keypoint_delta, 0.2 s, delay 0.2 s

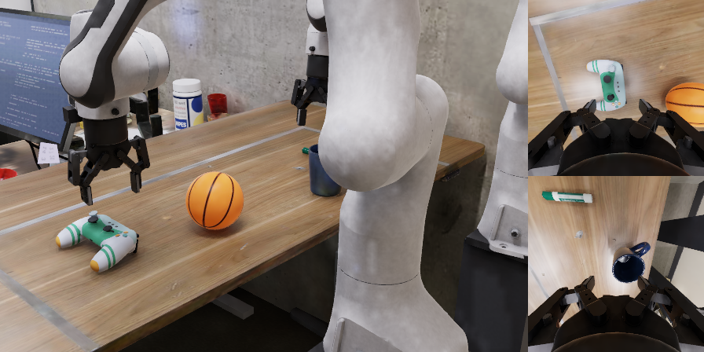R 119 428 1390, -10 98 -18, 72 -5 -69, 85. L -277 463 1083, 0 100 1, 80 -1 60, 85. Camera 579, 0 37 93, 100 0 0

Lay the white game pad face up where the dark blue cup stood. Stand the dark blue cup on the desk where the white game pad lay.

R497504502497498498497499498 L477525514490501506507498486
